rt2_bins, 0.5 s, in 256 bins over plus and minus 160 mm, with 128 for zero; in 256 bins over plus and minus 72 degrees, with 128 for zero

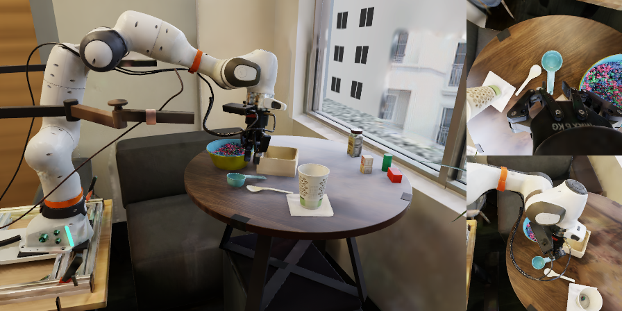R 598 -83 75, -18 -21 -96, -31 94 -15, 43. Camera 272 -1163 548, 22 90 -38, 97 -24 0

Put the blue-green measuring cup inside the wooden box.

0 124 121 92 128 128 128 125
